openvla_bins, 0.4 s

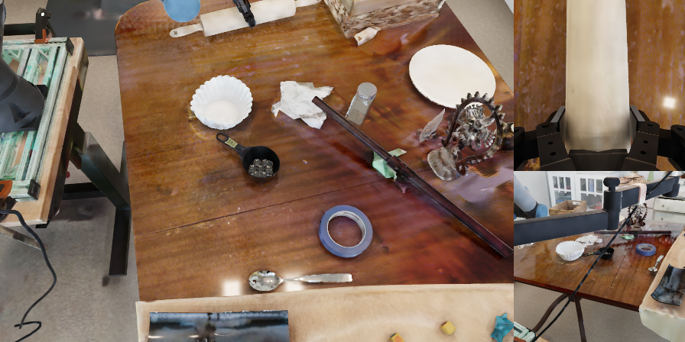R -25 -445 1011, 33 33 88, 32 84 -43, 54. Camera 738, 0 -46 -89

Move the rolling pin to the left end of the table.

128 129 130 128 128 128 42
